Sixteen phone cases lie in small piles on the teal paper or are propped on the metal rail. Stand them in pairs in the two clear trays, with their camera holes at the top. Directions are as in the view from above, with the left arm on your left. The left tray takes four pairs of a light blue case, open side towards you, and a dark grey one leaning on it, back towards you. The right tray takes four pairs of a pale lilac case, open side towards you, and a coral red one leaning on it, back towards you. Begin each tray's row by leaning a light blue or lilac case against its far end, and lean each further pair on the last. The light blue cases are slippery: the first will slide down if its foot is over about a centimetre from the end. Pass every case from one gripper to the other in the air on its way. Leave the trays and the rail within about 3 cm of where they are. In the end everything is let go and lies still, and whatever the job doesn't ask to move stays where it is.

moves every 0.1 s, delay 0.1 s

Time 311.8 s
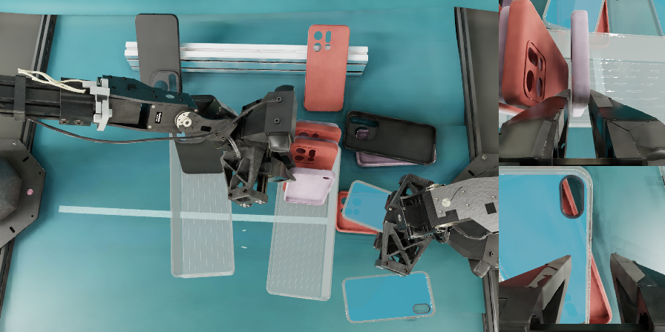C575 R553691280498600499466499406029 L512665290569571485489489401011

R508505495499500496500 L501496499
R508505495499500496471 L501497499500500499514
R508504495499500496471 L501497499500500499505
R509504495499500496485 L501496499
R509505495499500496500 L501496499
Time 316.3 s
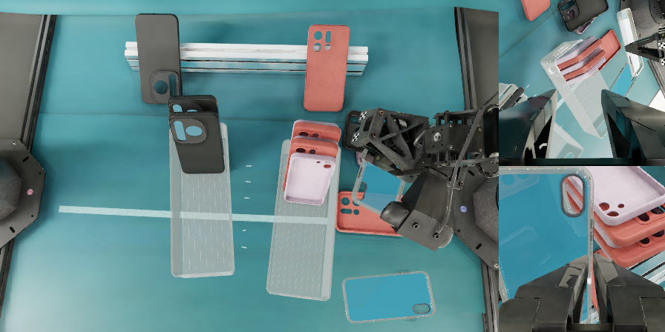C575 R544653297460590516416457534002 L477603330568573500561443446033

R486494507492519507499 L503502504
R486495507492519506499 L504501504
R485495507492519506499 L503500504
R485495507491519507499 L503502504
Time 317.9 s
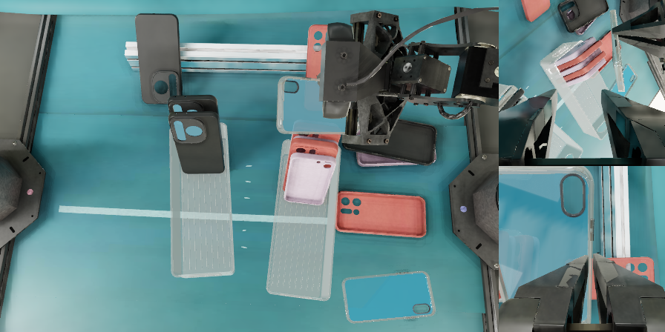C575 R522638312444574537508460591002 L478603330568573500562442446033

R481495511490516511499 L501499502
R481495510490516512499 L501499502
R480496510490516512499 L500500502
R480495510490515512499
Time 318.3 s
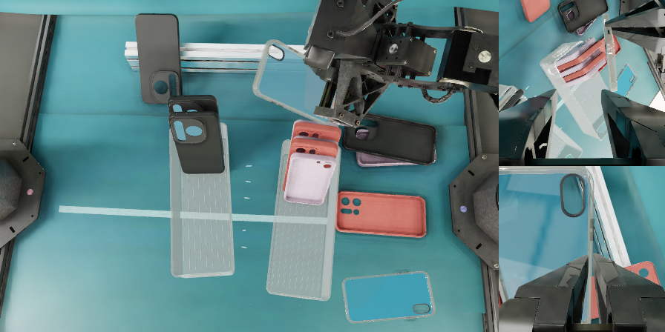C575 R516634318442569543533473590002 L478603331568573500561442446033

R480495510490515512499
R480495511490515512499
R479496510490514512499
R480497509491512511499
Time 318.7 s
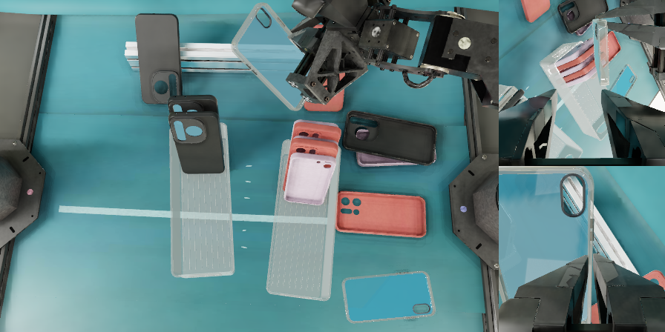C575 R509630324441564548555489583002 L478603331568573500562442446033

R484499505493508508499
R486500502494506506499
R486501501494506506499
R487502499495505505499
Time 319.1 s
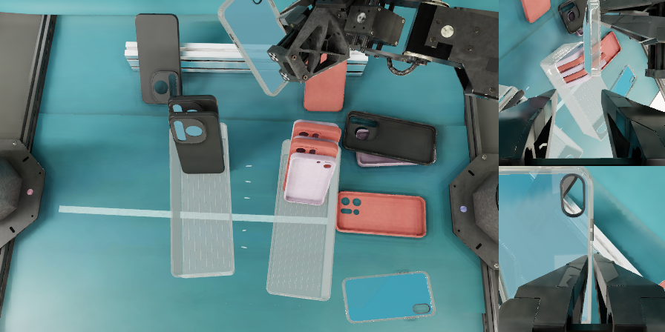C575 R504627328440561552566501575002 L478603331568573500562442446033

R488503499496504504499
R489502498496503504499
R488503498496503504499
R488503499495503504499
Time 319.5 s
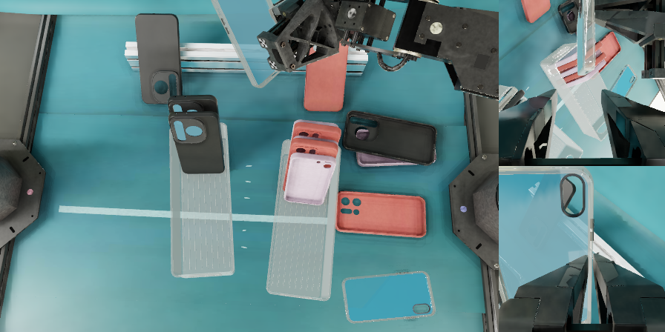C575 R501625331440559554571507570002 L478603331569573500561442446033

R489505497496501503499
R492505495497500502499
R493506493
R493506492
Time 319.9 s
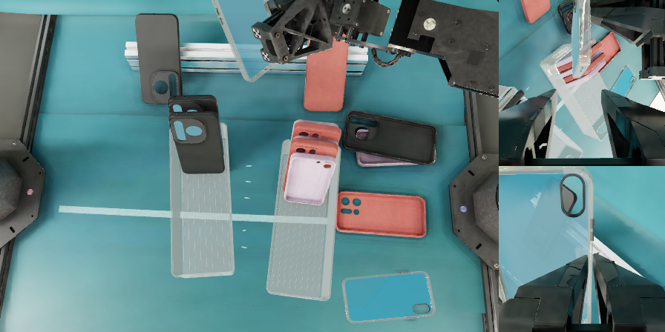C575 R499624332440558555573511568002 L478603331569573500561442446033

R494506492
R494506492
R494507492
R494506492497499499499
R494507492497499499499
R494507492
R494506492
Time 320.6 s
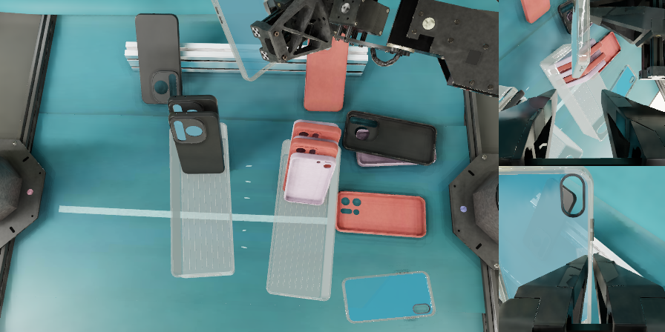C575 R499624332440558555573511568002 L478603331569573500561442446033

R495506492
R494507492
R495507492
R495507492
R495507492
R494506492
R495507492
R495506493
R495504493
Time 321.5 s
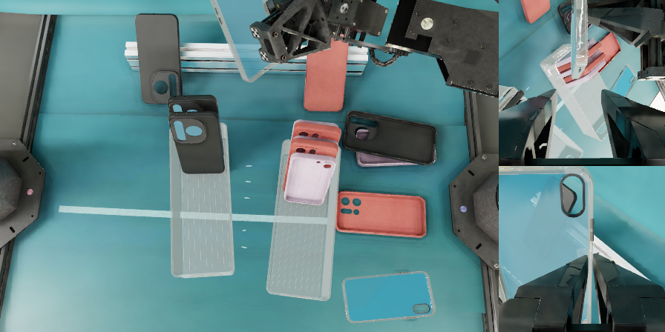C575 R499625332440558555573511567002 L478603331569573500561442446033

R495505493
R496504493
R495504493
R496504493
R496504493
R496504493
R495504493 L505502499500500501500
R495504493 L511503499501500502500
R496504493 L518506498502501503500
R495504493 L520506496502501503500
R496503494 L519505496502501503500
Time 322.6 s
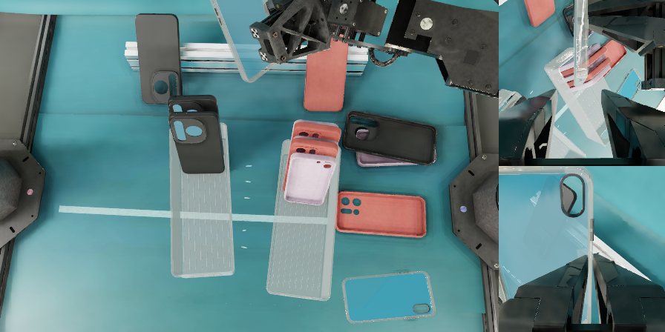C575 R499625332440559555573511567002 L481605332566575502563445446033

R496503494 L514506497
R496504493 L511506497
R496504493 L509505498
R496504493 L508504497
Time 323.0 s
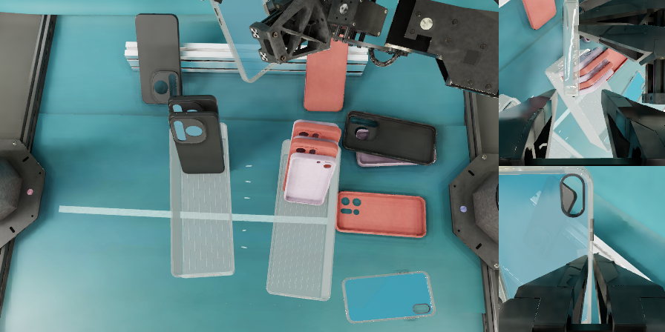C575 R499625332440559555573511567002 L486608332564576503564448444033

R496504494 L506503497
R496502494 L506503496
R496504494 L506505496
R496504494 L506504496
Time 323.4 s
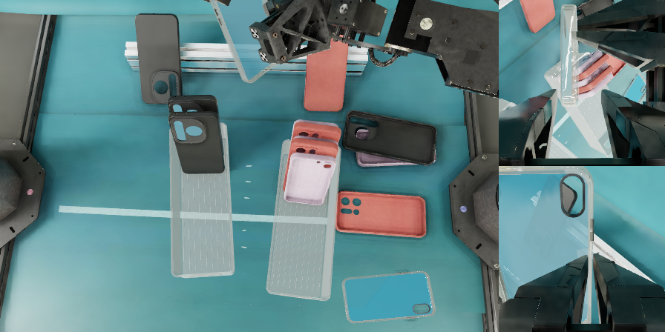C575 R499625332440559555573512567002 L488609332565576503564447444033

R496503494 L503504496
R496504494 L501502495
R496503494 L501502495499501501467
R496503494 L500503496499501501467
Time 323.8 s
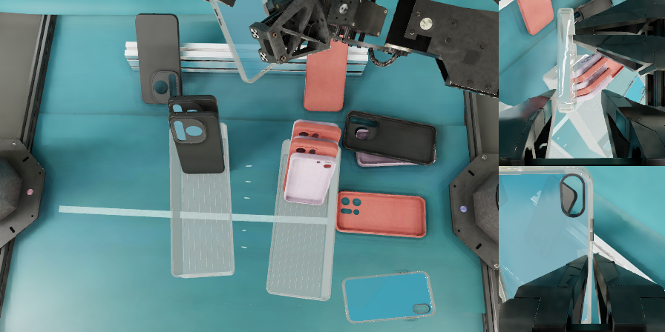C575 R499625332440559555573512567002 L489610332565576503564448444026

R496503493 L501501495500501500481
R496503494 L502501494499501500490
R496503493 L502500494499501500490
R496503493 L502500494499501500490
R496503494 L501500494
R496503494 L501500494
R496502494 L501500494
R496503494 L502499494
R496503494 L502501494
R496503494 L502500494
R496503493 L502500495
R496503494 L501500494
R496502495 L501500495
R497502495 L502499496
R497502495 L502500495
R497502495 L502500495
R497502496 L502499495
R497502495 L502500495
R497502495 L502500495
R497502495 L502499495
R497502495 L502499495
R497502495 L502499494
R497501495 L502500495
